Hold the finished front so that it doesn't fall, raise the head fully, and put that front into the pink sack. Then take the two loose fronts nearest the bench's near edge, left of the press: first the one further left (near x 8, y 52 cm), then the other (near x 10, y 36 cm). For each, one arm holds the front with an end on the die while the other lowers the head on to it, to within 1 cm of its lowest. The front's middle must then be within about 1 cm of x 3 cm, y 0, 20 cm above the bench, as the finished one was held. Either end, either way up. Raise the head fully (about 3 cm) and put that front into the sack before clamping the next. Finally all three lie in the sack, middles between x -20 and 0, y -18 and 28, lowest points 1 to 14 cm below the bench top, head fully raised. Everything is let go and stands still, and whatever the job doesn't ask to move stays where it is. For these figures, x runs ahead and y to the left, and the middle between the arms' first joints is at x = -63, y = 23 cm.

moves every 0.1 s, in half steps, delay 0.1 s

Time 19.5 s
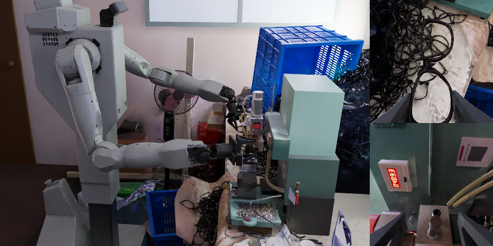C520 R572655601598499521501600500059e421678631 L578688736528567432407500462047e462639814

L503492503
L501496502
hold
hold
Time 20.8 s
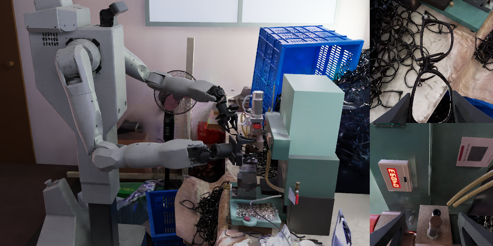C520 R572655601598499521501600500059e421678631 L562683714535574443414501449047e457646811

L427484389504490505490
L426484387504490505490
L426484390505492506490
L442464397507488502490e580434483
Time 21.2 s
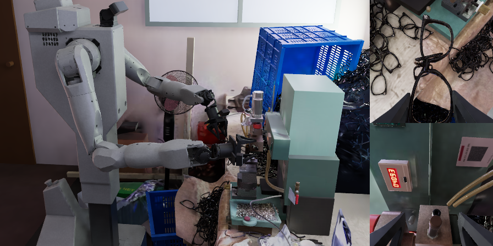C520 R572655601598499521501600500059e421678631 L546684692534578447418497443047e459650804

L455450397509484498490e576452460
L445454382507486499490e564478430
L441464364503488500490e547510403
L434474354498490501490e531530385
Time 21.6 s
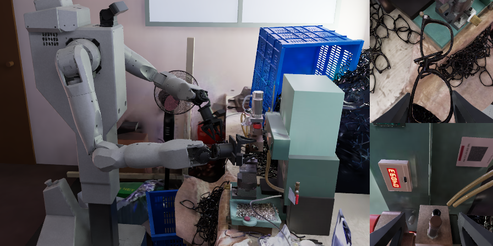C520 R572655601598499521501600500059e421678631 L540677678541580457426502433047e469644798

L450482359496490498490e523532384
L467484368493490495490
L489492384493486495490
L503498398493484495490
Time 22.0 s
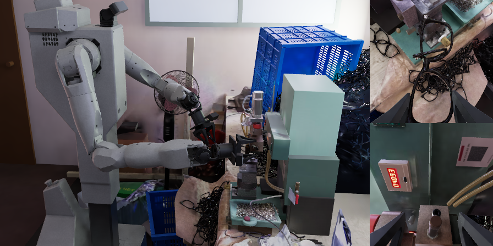C520 R572655601598499521501600500059e421678631 L532674653546579458431502427047e474649778

L512506424495484497490e529484431
L520504446496486498490e537466453
L529496473500490497490
L544482487500488494490
